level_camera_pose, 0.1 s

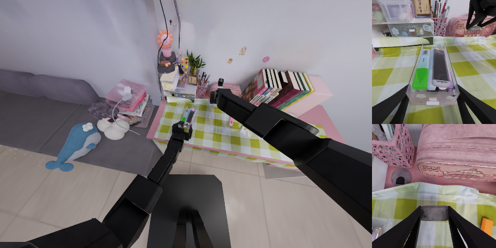R 199 514 486, 8 83 56, 99 -2 -11, 42. L -4 563 326, 30 25 92, 95 0 -31, 71. Base. Camera 598, 0 86 51, 100 0 0
R550629371508583556599498489042 L499641332530525592595500469071 B500500500

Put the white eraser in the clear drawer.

R542627371510582556599499484000 L499641332530525592595500469060
